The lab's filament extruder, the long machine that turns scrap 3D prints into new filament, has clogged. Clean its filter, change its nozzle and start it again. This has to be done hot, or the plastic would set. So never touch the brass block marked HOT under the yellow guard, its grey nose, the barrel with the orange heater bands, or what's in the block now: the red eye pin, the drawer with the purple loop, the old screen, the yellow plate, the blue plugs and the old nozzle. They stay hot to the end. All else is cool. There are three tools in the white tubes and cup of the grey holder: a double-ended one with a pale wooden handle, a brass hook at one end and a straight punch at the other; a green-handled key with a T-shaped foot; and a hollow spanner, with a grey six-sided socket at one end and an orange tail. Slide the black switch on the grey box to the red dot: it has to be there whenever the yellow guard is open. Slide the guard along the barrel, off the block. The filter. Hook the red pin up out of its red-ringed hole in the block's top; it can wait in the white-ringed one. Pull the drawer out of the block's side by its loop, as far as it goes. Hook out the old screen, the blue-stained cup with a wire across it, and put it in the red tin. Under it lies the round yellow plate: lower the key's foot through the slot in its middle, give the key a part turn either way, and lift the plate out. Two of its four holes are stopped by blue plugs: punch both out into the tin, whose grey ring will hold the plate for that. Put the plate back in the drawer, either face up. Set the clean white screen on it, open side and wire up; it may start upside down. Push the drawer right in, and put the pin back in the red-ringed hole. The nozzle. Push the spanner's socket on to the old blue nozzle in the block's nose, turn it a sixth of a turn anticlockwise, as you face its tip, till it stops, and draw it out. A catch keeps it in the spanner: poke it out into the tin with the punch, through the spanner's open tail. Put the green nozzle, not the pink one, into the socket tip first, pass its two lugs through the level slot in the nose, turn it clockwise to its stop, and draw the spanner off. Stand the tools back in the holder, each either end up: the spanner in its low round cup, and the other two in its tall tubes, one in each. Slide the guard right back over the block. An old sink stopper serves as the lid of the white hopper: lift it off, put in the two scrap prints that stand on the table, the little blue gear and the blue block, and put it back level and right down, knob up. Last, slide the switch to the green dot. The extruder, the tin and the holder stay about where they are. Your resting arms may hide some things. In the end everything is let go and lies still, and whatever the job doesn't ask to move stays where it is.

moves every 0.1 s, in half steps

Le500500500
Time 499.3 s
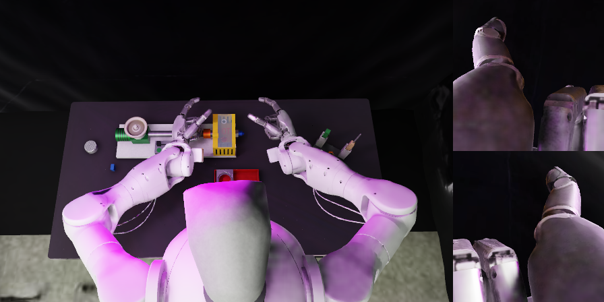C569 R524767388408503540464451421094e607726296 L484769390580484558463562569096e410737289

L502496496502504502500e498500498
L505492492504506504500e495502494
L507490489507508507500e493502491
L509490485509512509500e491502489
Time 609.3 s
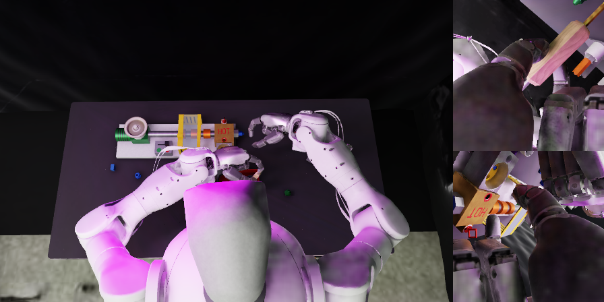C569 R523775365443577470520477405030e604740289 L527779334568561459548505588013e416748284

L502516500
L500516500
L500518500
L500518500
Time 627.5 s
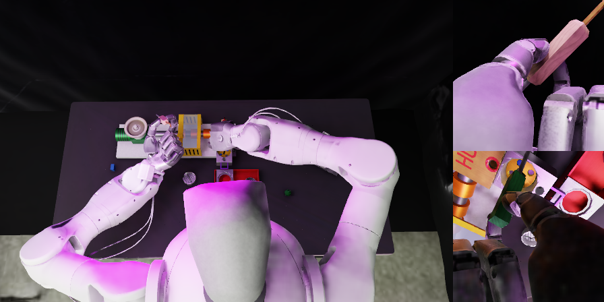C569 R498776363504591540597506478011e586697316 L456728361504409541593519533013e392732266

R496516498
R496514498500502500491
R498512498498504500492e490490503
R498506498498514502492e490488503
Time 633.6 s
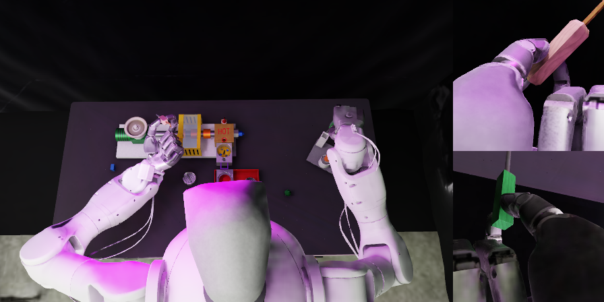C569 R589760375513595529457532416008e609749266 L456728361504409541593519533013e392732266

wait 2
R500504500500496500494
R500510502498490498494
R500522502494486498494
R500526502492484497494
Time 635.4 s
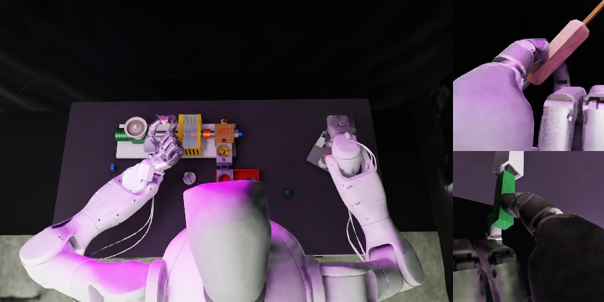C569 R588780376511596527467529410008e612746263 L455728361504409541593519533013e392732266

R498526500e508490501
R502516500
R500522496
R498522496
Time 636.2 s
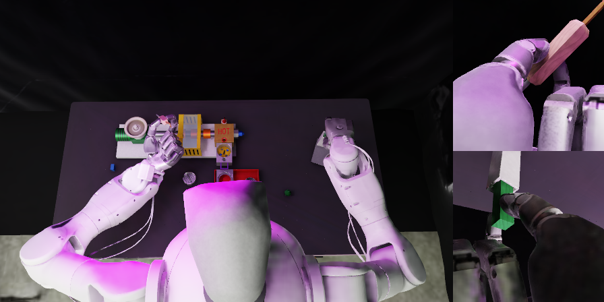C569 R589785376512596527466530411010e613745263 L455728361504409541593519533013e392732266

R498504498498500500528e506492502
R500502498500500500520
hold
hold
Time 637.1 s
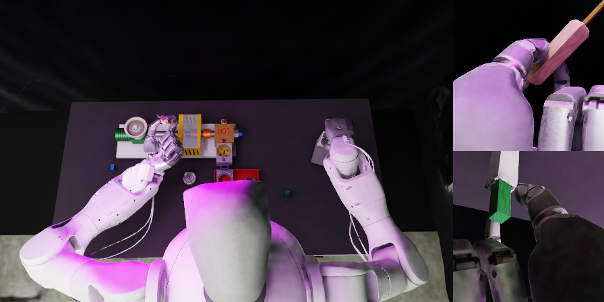C569 R588783375511596527466529410032e614744263 L455728361504409541593519533013e392732266

R498476494
R498474494
R498478494
R498484494
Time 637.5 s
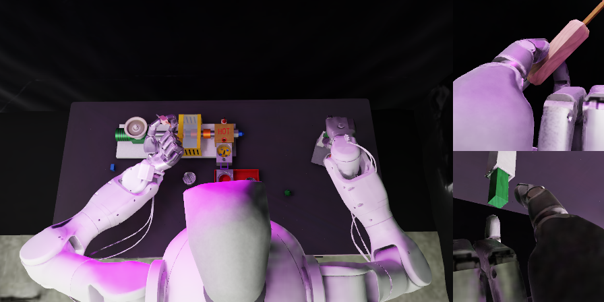C569 R588778374511596527466529410032e615743262 L455728361504409541593519533013e392732266

R498492496
R500498500
hold
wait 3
R496500502498498500500e502496506
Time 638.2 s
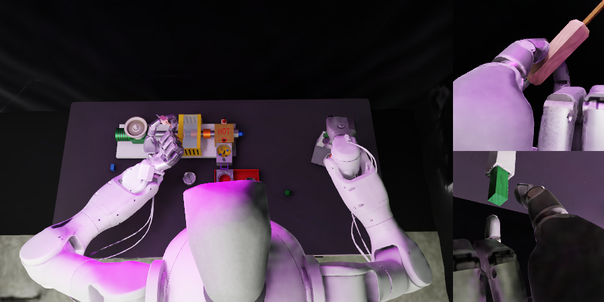C569 R587778374512596527467529410032e616743263 L455728361504409541593519533013e392732266

R481500507494494500500e502490520
R469498512490490497500e505482535
R465498515489488493500e506470547
R469496514487488491500e508460553
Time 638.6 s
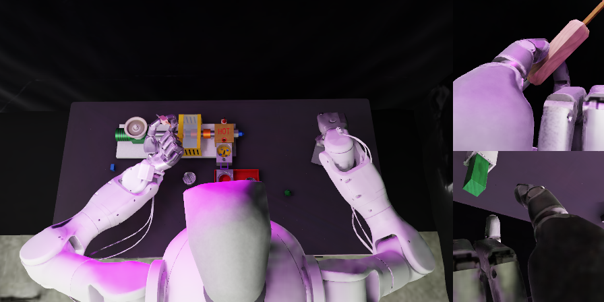C569 R581778376513597520474523406032e617738270 L455728361504409541593519533013e392732266

R481496511483490489500e510452553
R497494510481492484500e510446551
R515492507483496483500e509444543
R528490502485500483500e509446533
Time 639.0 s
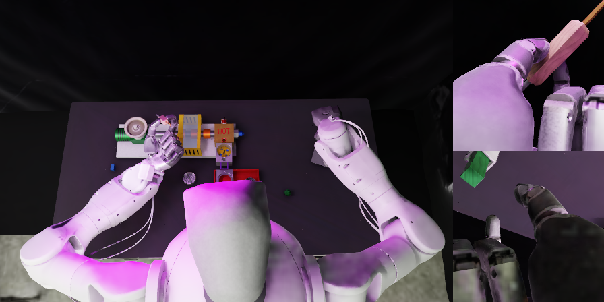C569 R581777377522597507481512403032e618727280 L455728361504409541593519533013e392732266

R534488499487502485500e508452523
R532490499489502489500e507464515
R522494500495502494500e503478508
R508496501e502492502
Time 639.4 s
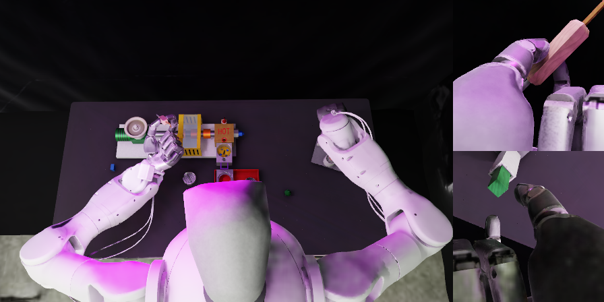C569 R586776377529596501481507402032e620721283 L455728361504409541593519533013e392732266

hold
hold
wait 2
R502504500498498496500
R502506500498494494500
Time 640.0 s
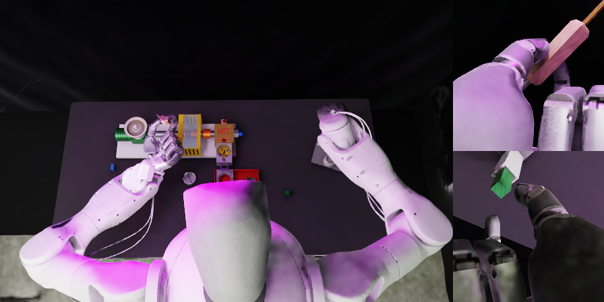C569 R586776377531595501482507402032e619721283 L455728361504409541593519533013e392732266

R500512498499488488500
R502516498497484484500
R502522498497488488500
R506526500499492492500
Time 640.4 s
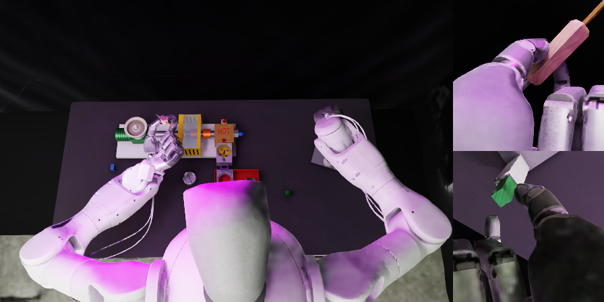C569 R587780376540592503491507401032e619720284 L455728361504409541593519533013e392732266

R504520500498494494500
R506518498
R508520501
R508518501
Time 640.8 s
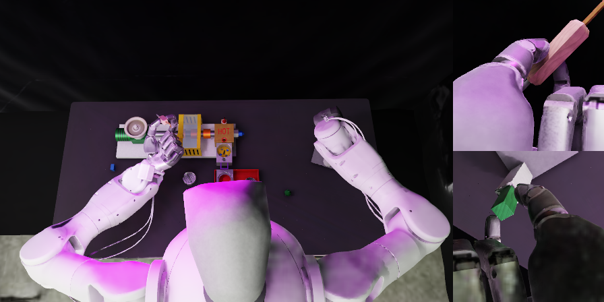C569 R589784377542591503493507400032e619721284 L455728361504409541593519533012e392732266

R504512500
R502508500
R502506500
R500504500500500502467
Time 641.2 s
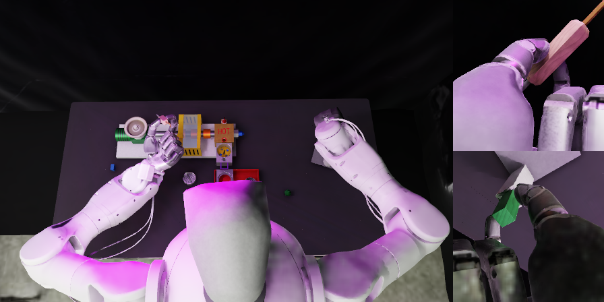C569 R590785377542591503493507400022e619721284 L455728361504409541593519533012e392732266

R500502500500500502467
R500500500500500500490
R500500500500500500490
R500500500500500500490
R500488500
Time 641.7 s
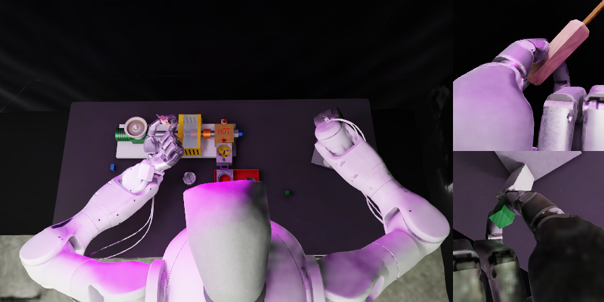C569 R589785377541591503493507400012e619721284 L455728361504409541593519533012e392732266

R500478500
R500472500
R500472500
R500470500
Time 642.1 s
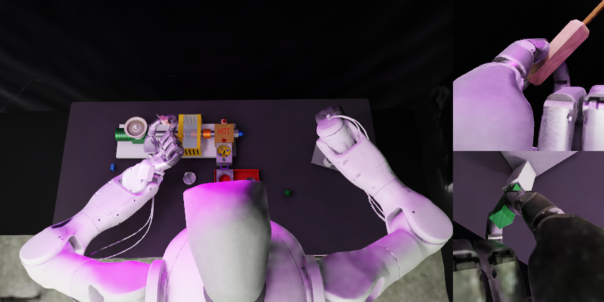C569 R590780376542591503493507400012e620720284 L455728361504409541593519533012e392732266

R500470500
R500472500
R500476500
R498476500
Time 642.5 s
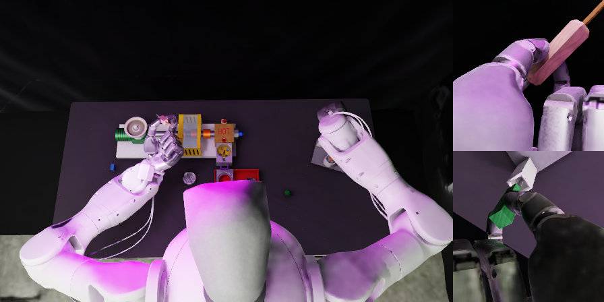C569 R590774376541591503493507400012e620718283 L455728361504409541593519533012e392732266

R498472500
R500470500
R500472500
R500472500
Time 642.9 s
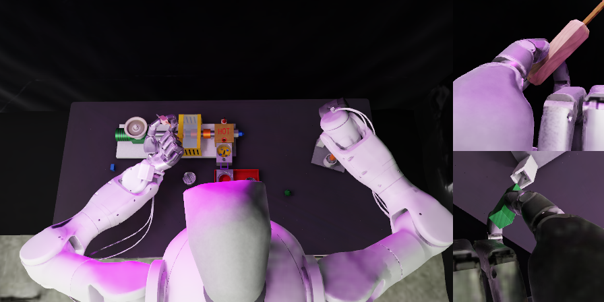C569 R590768376542591503493507400012e621716283 L455728361504409541593519533012e392732266

R500476502
R500476502
R498474500
R500484500
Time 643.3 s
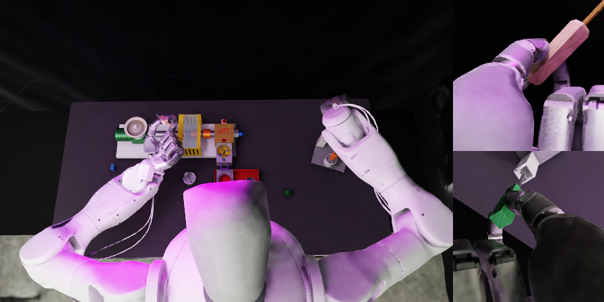C569 R589764377541591503493507400012e621715284 L455728361504409541593519533012e392732266

R500496500
hold
hold
R488500503502496502490e498500504
R455504514504486506490e491500513
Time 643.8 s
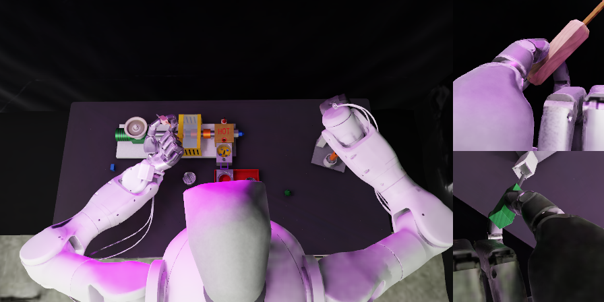C569 R587764377540591505496507400012e621715285 L455728361504409541593519533012e392732266

R409506529507474513490e482500529
R369506538509460519490e473496542
R337502535511446519490e466492551
R314494523513436517490e457486557
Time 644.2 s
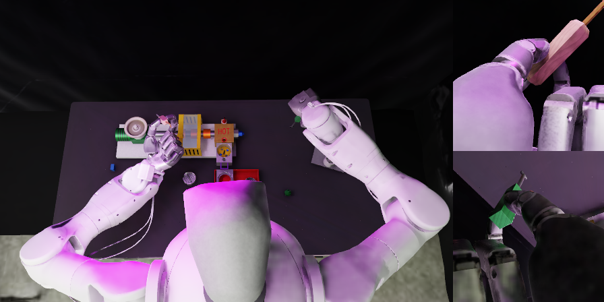C569 R557765384524595522527515405012e614713293 L455728361504409541593519533012e392732266

R301490506513428515490e451476562
R302490486513420509490e445466562
R316492465512416501490e441460559
R342498449510414495490e440454553
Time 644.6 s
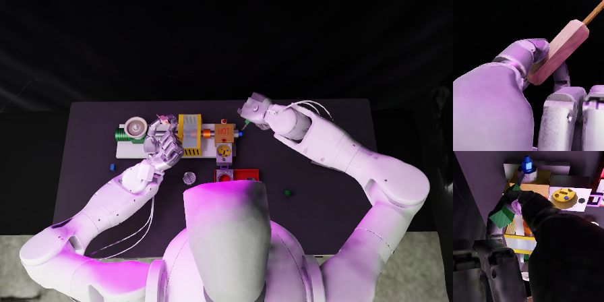C569 R517763379500593537575525439012e603706306 L455728361504409541593519533012e392732266

R374504440511416489490e440450545
R409512436511422483490e445448536
R439516441510432479490e450450528
R466516453508444479490e456458521
